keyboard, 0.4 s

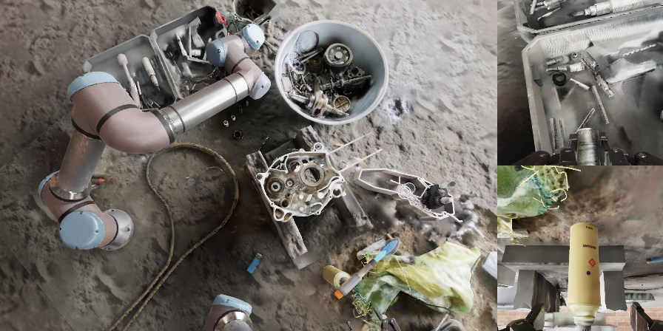R 339 933 -265, -38 42 82, -91 0 -42, 87. L -142 1061 577, -51 86 -5, -9 0 100, 24. Camera 1097, 0 98 21, 100 0 0

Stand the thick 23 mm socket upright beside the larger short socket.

L> d3 r36 s3 i2 q1 l3 x24
